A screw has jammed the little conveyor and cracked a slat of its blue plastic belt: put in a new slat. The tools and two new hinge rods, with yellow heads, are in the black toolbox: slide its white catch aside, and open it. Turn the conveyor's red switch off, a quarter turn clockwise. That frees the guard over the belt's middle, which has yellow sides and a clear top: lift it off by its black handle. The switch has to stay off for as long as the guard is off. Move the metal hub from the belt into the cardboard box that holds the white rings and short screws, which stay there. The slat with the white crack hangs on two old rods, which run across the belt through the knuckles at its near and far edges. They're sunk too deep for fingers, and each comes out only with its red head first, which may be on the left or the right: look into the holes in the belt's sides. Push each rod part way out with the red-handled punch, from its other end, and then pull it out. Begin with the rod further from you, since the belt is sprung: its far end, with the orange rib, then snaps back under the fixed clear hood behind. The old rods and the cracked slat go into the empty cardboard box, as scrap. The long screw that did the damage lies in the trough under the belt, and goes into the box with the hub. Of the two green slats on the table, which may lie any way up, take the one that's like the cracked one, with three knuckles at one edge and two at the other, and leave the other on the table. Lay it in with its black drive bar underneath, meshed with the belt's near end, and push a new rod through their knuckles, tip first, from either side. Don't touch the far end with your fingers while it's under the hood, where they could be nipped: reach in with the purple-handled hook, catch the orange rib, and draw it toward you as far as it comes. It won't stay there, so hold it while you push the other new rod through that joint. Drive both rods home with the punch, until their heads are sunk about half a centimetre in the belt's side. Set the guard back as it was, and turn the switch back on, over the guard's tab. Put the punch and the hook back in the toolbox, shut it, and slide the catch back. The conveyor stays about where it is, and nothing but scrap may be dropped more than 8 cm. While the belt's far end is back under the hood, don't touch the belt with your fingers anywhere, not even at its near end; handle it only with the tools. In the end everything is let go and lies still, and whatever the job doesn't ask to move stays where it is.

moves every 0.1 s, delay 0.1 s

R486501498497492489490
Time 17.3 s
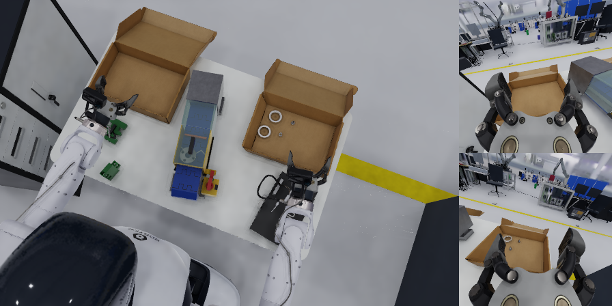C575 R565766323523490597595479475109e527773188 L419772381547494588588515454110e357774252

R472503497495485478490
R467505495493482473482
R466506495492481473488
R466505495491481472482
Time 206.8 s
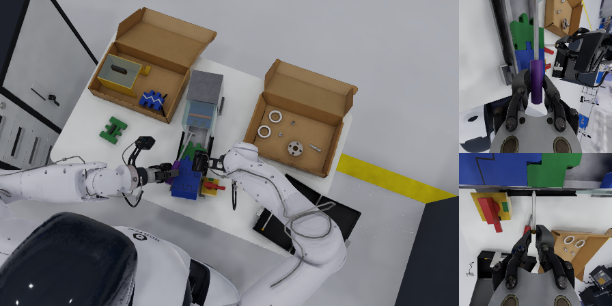C575 R500804321479595521517482597008e553705254 L462794311574562525567429479024e338744288

R486501502
R487500502
R486501502
R485501503
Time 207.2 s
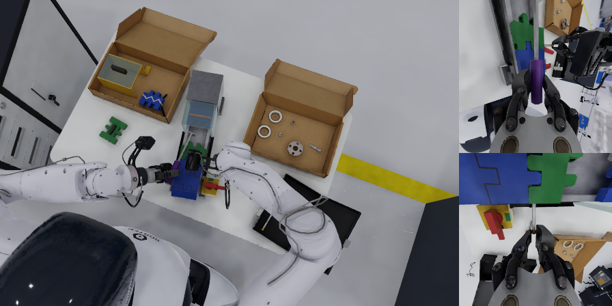C575 R495804322479595521517482597008e551706256 L462794311574562525567429479024e338744288

R491501501
R497500500
hold
hold
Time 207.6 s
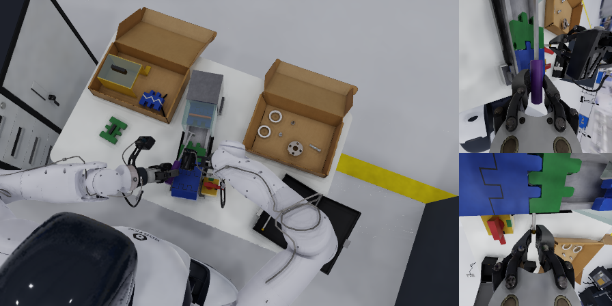C575 R492804322479595521517482597008e549706258 L462794311574562525567429479024e338744288

R494500501
R488500503
R490500502
R497500501
R500501500
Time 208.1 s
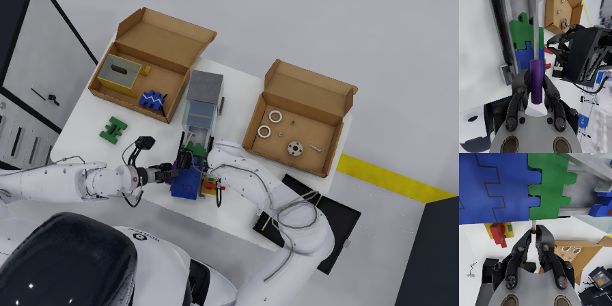C575 R489804323479595521517482597008e547707259 L462794311574562525567429479024e338744288

hold
R500500500501500500514
R500500500501500500514
R500500499500499500511
hold
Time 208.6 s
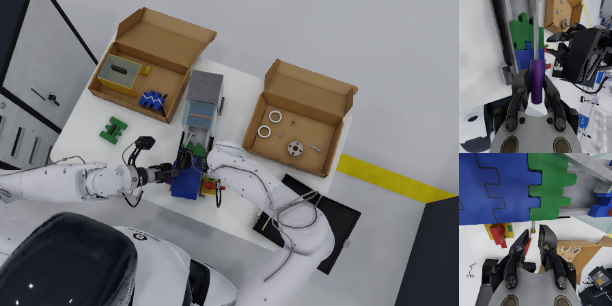C575 R489804323479595521517482597020e548707259 L462794311574562525567429479024e338744288

hold
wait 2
R515497496
R529494492
R535490484500516503500
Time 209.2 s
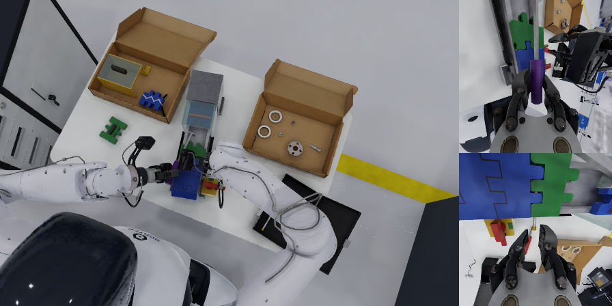C575 R492803322478595521516482597020e550706256 L462794311574562525567429479024e338744288

R530487476501530506500
R525488470500534508500
R522488471500534508500e528509455
R522493471500535508500e525513454 L506501502
